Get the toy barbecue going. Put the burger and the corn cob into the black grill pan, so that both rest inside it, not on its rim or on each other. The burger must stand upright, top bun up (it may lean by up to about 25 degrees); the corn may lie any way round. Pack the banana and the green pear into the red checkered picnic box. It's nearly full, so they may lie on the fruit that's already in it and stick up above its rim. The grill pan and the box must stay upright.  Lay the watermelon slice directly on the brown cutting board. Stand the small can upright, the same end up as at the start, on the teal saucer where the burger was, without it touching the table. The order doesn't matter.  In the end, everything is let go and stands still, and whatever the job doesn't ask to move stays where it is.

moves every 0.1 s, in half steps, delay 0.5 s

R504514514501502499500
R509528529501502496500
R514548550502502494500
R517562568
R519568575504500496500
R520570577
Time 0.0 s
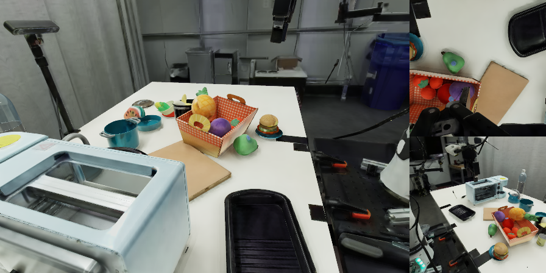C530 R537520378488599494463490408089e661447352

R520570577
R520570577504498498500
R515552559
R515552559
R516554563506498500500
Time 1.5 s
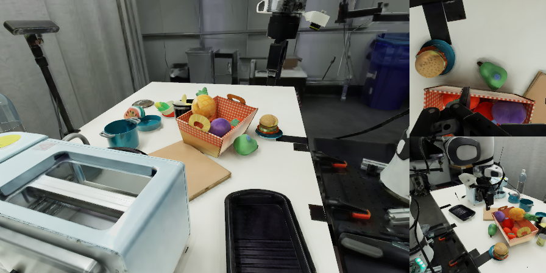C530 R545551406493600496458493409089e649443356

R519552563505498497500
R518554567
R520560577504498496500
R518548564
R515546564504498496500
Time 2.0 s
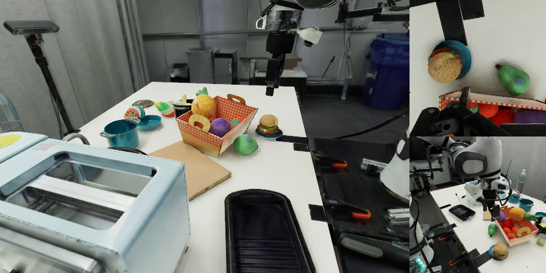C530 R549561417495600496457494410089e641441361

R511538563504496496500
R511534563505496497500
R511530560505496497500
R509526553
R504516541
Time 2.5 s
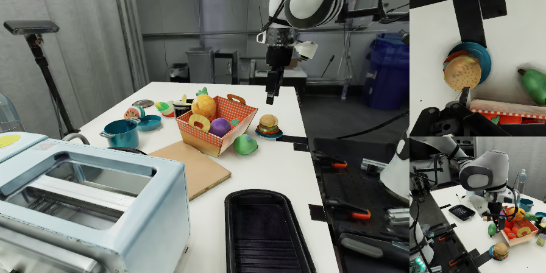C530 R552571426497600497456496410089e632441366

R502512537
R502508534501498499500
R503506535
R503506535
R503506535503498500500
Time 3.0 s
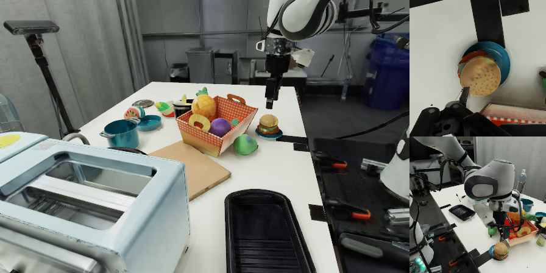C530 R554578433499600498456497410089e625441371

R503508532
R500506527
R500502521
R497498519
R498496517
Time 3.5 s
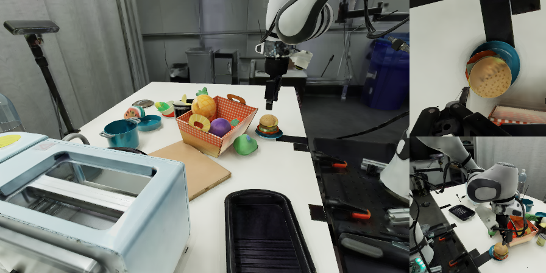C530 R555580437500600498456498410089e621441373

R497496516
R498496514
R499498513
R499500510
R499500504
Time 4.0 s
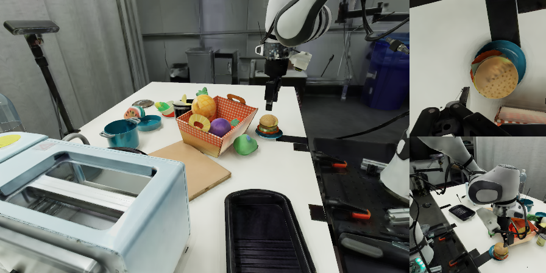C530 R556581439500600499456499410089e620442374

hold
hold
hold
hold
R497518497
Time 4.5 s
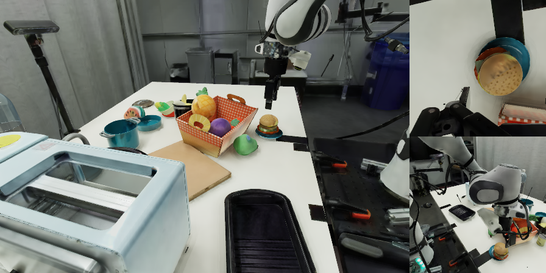C530 R556581441500600500457500410089e620442374

R497536497
R498558496
R500568494
R500566492
R498558490
R498546490
R497536489
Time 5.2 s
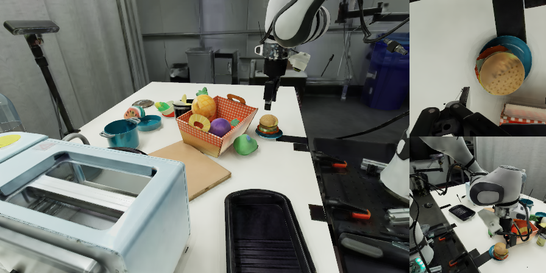C530 R555583441499600500456499410089e617442375

R495528490
R495518490
R495516490
R495516490
R494518492
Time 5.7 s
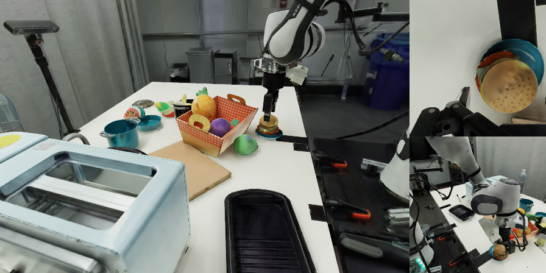C530 R556594442500600499456499410089e609445380

R497520492
R497516492
R495510493
R495504493
R494500495
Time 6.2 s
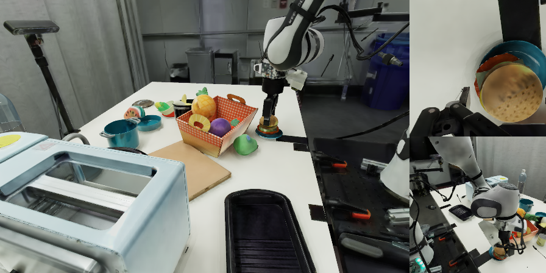C530 R556597442500600499456499410089e606446382

R494498495500500500460
R494498495500500500460
R497498495500500500460
R498500496500500500460
R501502496499500499460
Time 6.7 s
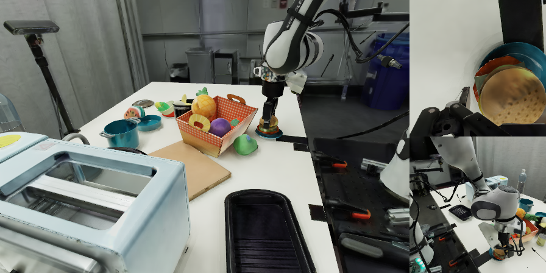C530 R556600441500600500456500410089e604447383

R501502496499502499460
R501502496499502499460
R501502496
R501502496
R501502496
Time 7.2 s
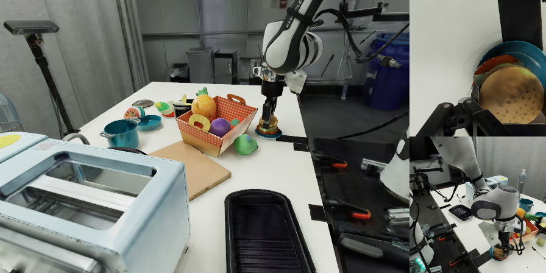C530 R555599441500600500457500410068e604447382

R501502496
R501502496
R503500497
R503500497
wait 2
R501480493
R498458487
R488436457
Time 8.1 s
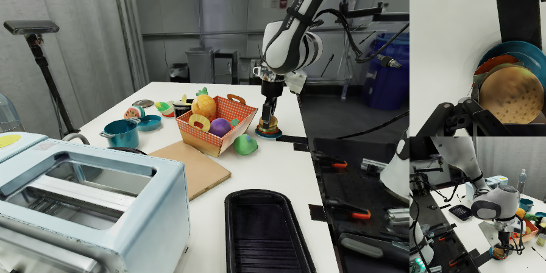C530 R555599441500600499456499410068e604447382

R476414431
R474410415504498504490
R476416406503498505490
R483424407503498505490
R495444437503498505490
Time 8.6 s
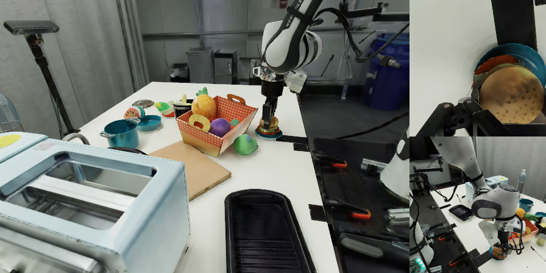C530 R555599439501600498455499410068e605447381

R495450439504498504490
R493452435504498504490
R487450424504498504490
R488458441504498504490
R488458438504498504490
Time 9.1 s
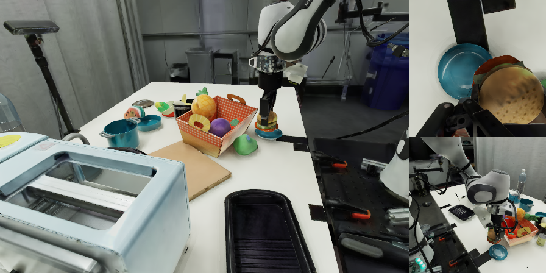C530 R549587424502600497456498410068e616442373

R488460436504498504490
R484460424504498504490
R490466443504498504490
R488470438504498504490
R486472431504500504490
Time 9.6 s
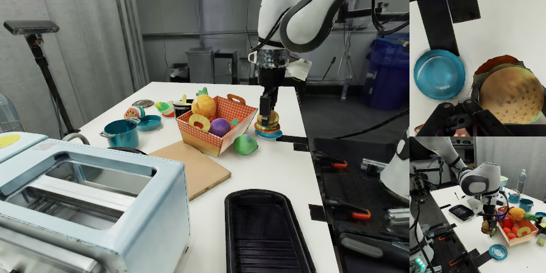C530 R546581411502600497456498410068e623441368

R481474419503500505490
R486478437503500505490
R485482433
R483486429
R478490416
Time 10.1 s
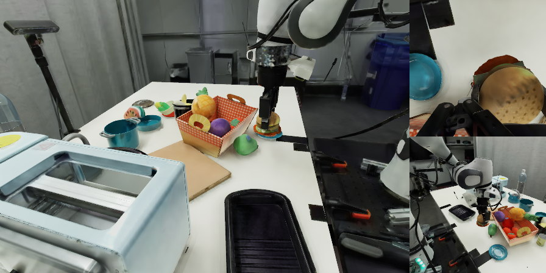C530 R542578399502600498456499410068e628440364

R484490437
R483494434
R480498432
R475502419
R478502438
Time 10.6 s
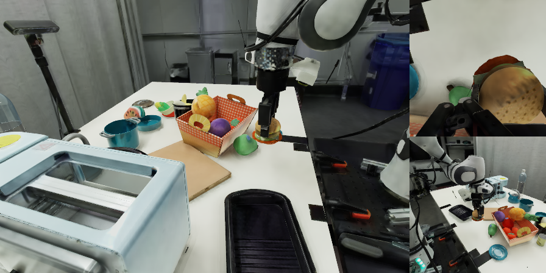C530 R539576385502600499456500410068e630440362

R471508437
R465512434499502507490
R457516422499502507490
R462512440498500506490
R461514436
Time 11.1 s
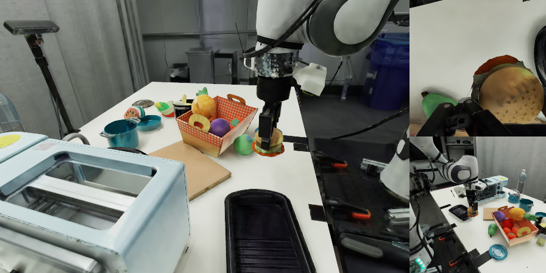C530 R536577371502600499456500410068e629440360

R458516433
R454520419499502507490
R461514436499502507490
R461520436
R459524434
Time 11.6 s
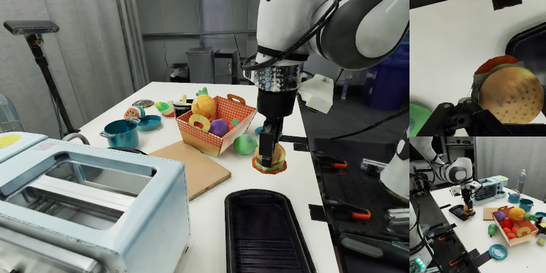C530 R534580358502600499456500410068e625441359

R460524440
R462534450
R464542462
R469534478
R474534490
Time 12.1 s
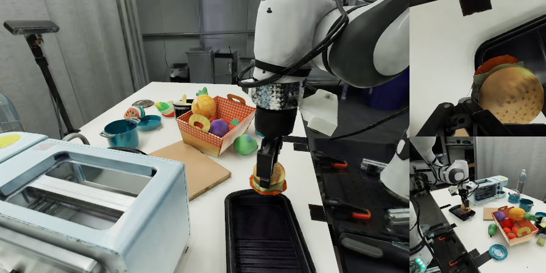C530 R530583345502600499456500410068e617441358

R476532497
R477530501500498506490
R479520503500498506490
R478518504502498507490
R476514506502498507490
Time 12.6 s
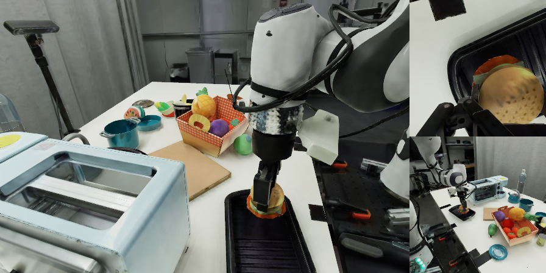C530 R528590337502600498455499411068e608443357

R476514508502498507490
R476514508502498507490
R476514508502498507490
R478514507502498507490
R478508507502498507490
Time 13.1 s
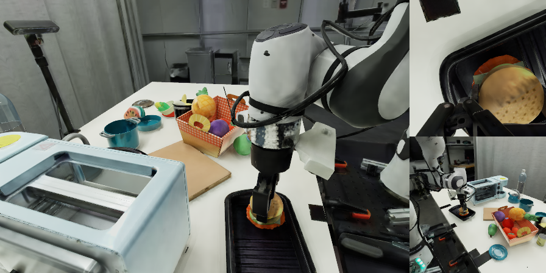C530 R527596335503600498455499411068e602445358

R479504505502498507490
R479498505502498507490
R481498507502498507490
R481498507502498507490
R481498507502498507490
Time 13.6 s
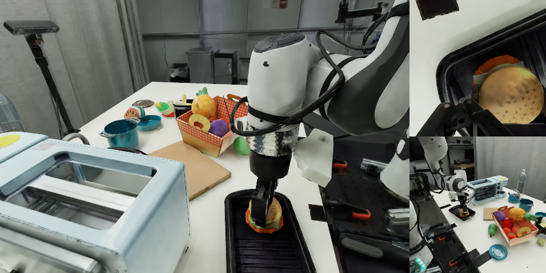C530 R527599335503600498455500411068e598446358

R485498505500498506490
R490498502
R494498500
hold
hold
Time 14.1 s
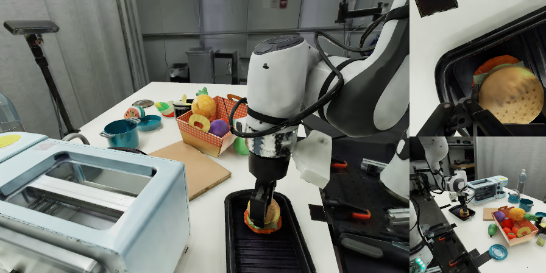C530 R526600336502600499455500411068e598447358

hold
hold
R501498501500498500521
R501498501500498500521
R501498501500498500521
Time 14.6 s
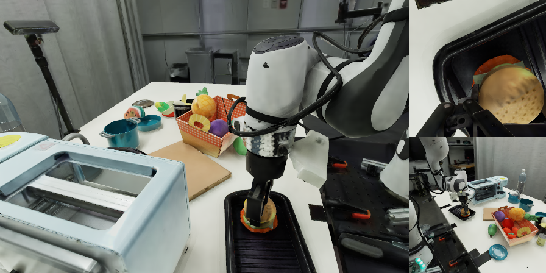C530 R524600336500600499456499410068e597447358

R501498501500498500514
hold
hold
hold
hold
hold
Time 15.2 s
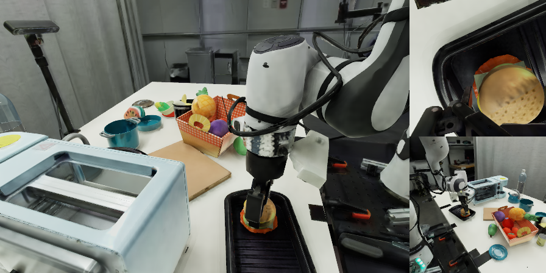C530 R524600336500600499456499410087e597447358

hold
hold
hold
hold
hold
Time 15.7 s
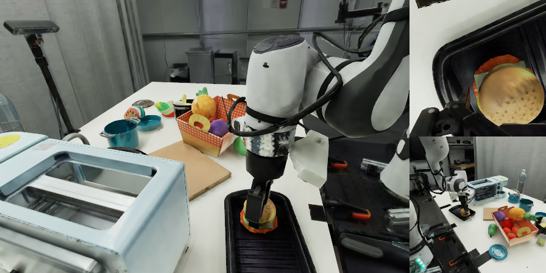C530 R524600336500600499456499410089e597447358

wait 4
R503480503500500503500
R503460503502498504500
R507438522502494510500
R512422540504492514500
R522430565505492512500
R529446585505494512500
R529464590505494510500
R527474593503494511500
R522480592502494513500
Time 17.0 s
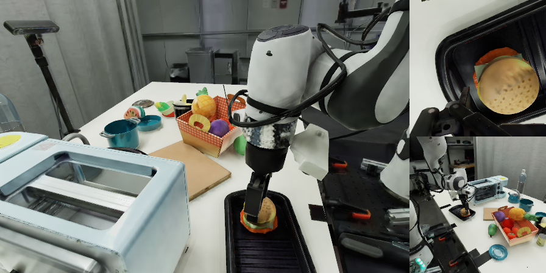C530 R523595338496600499459498409089e602445358

R519482587502494513500
R519480587504494514500
R518478588502492515500
R516476587504492514500
R517480590505492515500
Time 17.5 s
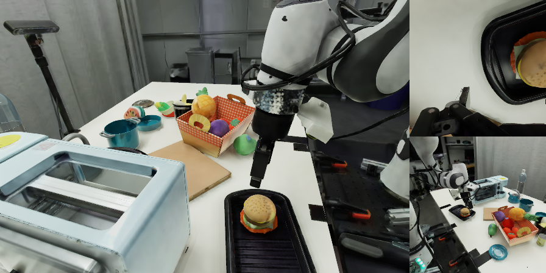C530 R526586353488599503463498407089e616441359

R514484590504492517500
R512490589505492518500
R512496591505492515500
R511502593506492514500
R510506592505494512500
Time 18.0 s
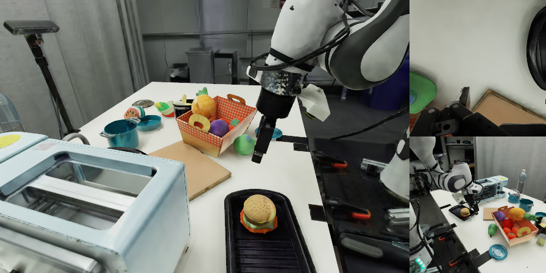C530 R529582370481598504468498405089e624441361

R508510582503494511500
R504514568503496508500
R499516552503496505500
R497516543503496505500
R495516536
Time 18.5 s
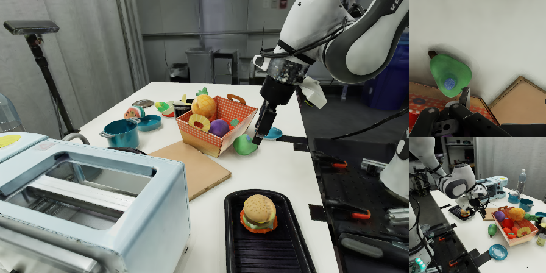C530 R531581388471596506473498404089e627440364

R493512526
R492512525
R490510523503500503500
R489510528
R489510530506498502500
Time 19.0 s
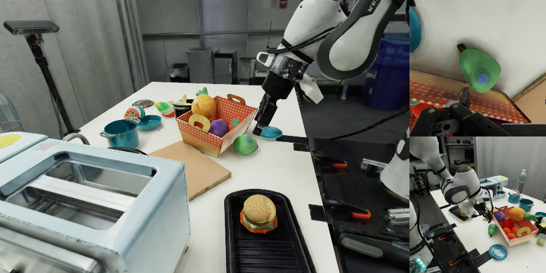C530 R533581400466594507476498403089e627441369

R491508532
R489508530
R489506525
R487504521
R487502518
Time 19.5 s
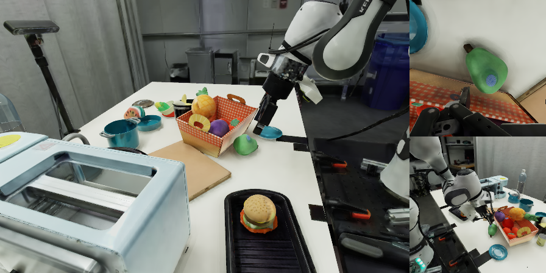C530 R534583403465593506477498403089e626441372

R487502518
R488504516
R490504515
R492504509
R495502506
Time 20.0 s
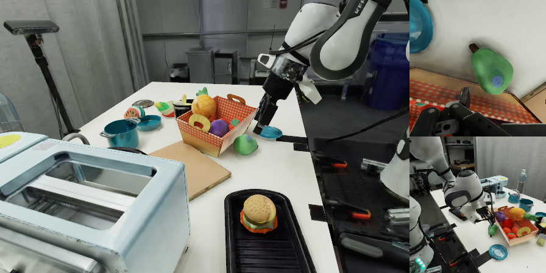C530 R534583404464593506478498402089e625441374

hold
hold
hold
R503498497
R503498497
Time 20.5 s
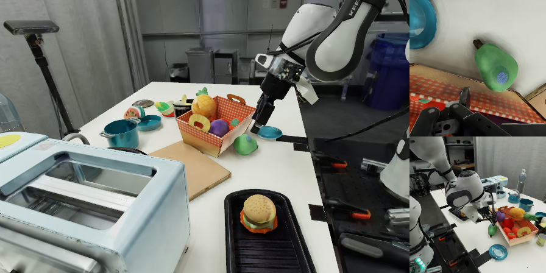C530 R533584406464593508478500403089e623441374

R503498497
R503498497
R503498497
R503498497
R503498497
R503498497
R503498497
R503498497
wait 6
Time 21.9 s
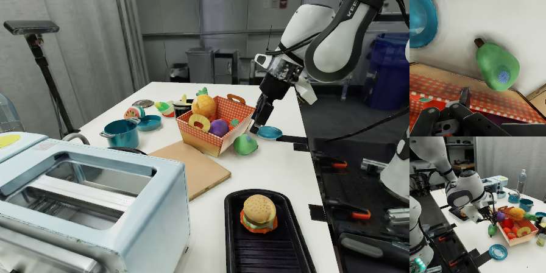C530 R532584407464593508478500403089e622442374

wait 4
R496520499
R492538500500502500500
R485560502e416522546
R478574507e395528551
R475574513e387532549
R470576519507502498500e381538549
R466574526510502498500e381540547
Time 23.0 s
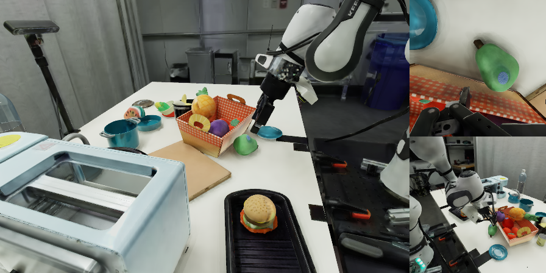C530 R533584406464593508477499403089e622442375

R466572529510502498500e384542547
R470570527510500498500e392542546
R475564526508500497500e406540540
R477558525508500497500e416538535
R475546526507500498500e430534531
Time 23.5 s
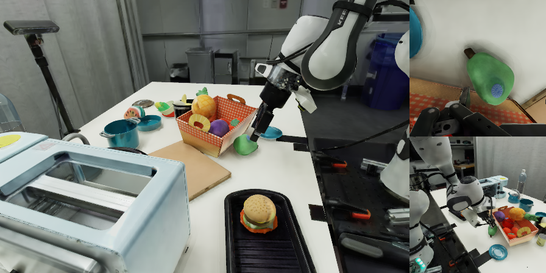C530 R532590404463593505476495403089e616444382

R469532523507498501500
R462516525506498505500
R463502526507500507500
R463494523506500505500
R466488520506500505500
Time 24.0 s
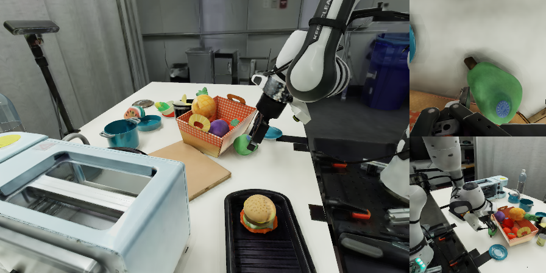C530 R531599405465594506476497403089e606448387

R464484519507500507500
R466482520507500507500
R467482522507500507460
R471484517506500505460
R481488512503500503460
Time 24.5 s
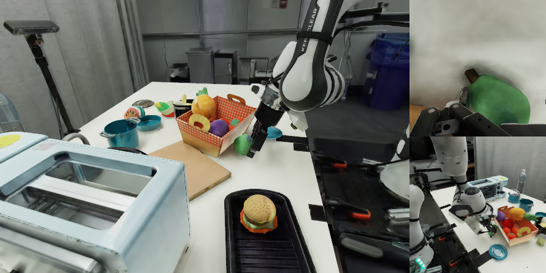C530 R531605405467594506476497403089e600452391

R492494506501500501460
R498496506501500501460
R500498503500500500460
R501498501500500500460
R504500498
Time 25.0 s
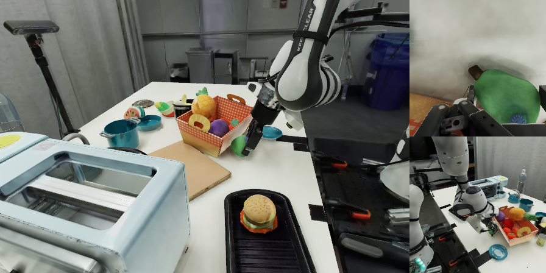C530 R527603407465593508476499403071e599452391

R504500498
R504500498
R504500498
R504500498
R504500498
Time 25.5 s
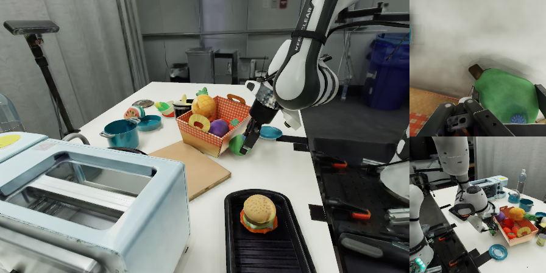C530 R526602408464593509476500403067e599452391

R504500498
R504500498
hold
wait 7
R506488500
R513478498
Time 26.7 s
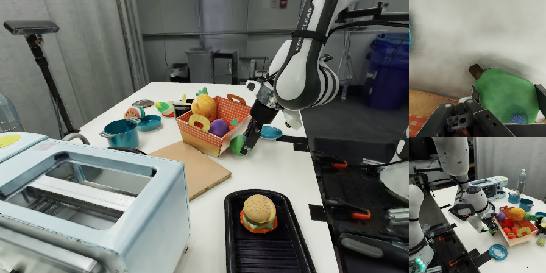C530 R527603408464593508476499403067e599452391

R518470498
R524466494
R527464494
R528462493
R529462494
R530464497500506497490
R530466500501506496490
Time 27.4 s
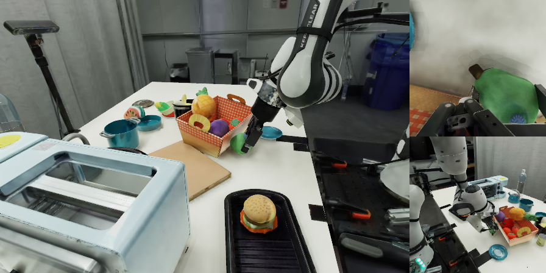C530 R527600408463593508478500402066e602451390

R531470501501506496490
R527470503501506496490
R523466501500506497490e550482453
R517456502500502497490e559482448
R514446502500500497490e570482442
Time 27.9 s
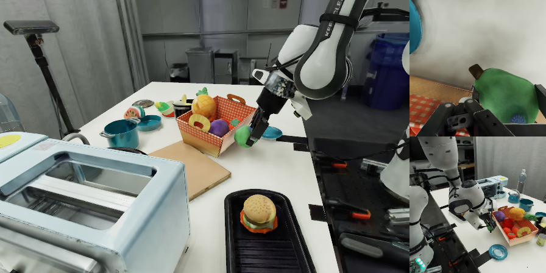C530 R530593406462592507479499402066e611446384

R509416508502494494490e601482419
R505386512504486493490e633484404
R498356530508476488490e649488402
R494362534508478491490e639490412
R488340556512472489490e637496415
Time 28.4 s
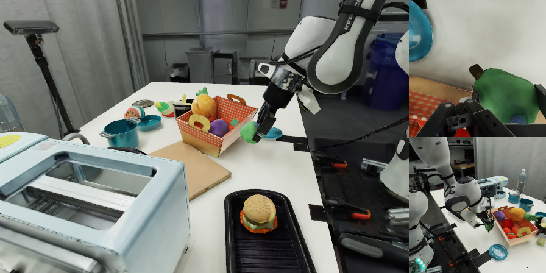C530 R535589405465593508478501402066e618443377

R490364553512478492490e609500431
R486390552515472498490
R483422541518464500490
R476444543520456499490
R469452550521454497490
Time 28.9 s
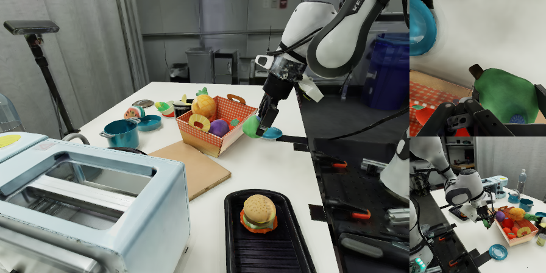C530 R536582404471596505485501401066e626441370

R461454562521454497490
R457460572522454496490
R455466578522452496490
R451472579522452496490
R449474578522452496490
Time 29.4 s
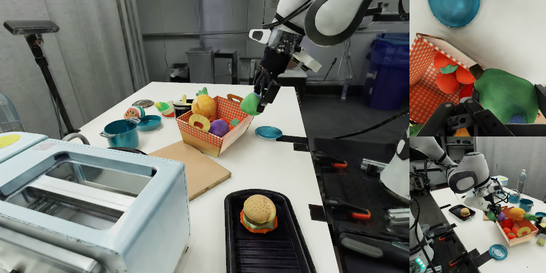C530 R535568413474596510507512401066e637441363

R444476576524452494490
R439476577525452496490
R435478582525452496490
R437482580525452496490
R438486576525452496490
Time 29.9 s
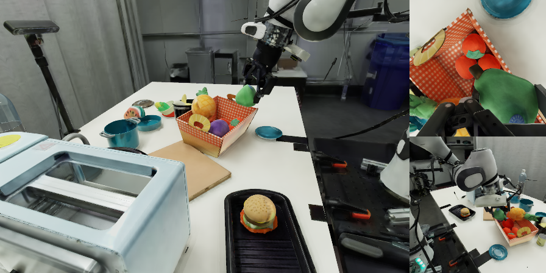C530 R532565425474595515537524410066e633441366

R440496567521460497490
R443504559517466499490
R445522547511480502490
R447536539507490504490
R450544533505496507490
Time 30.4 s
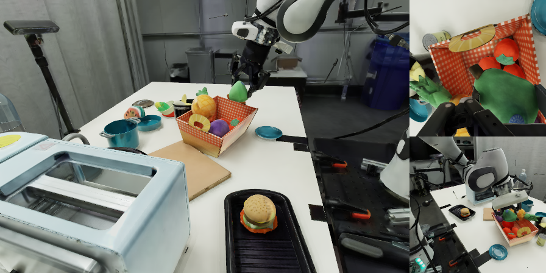C530 R527565437475595520564532430066e624441371

R451542531503498505490
R455522527505498507490
R455514524505500507490
R456506522503500508490
R459504522502500510490
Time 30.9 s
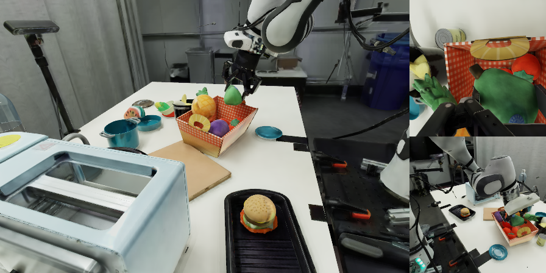C530 R522572445475594523576534444066e612443375

R464496522502500510490
R466494523503502508490
R466490520503502508490
R466490518503502508490
R464490516503502508490
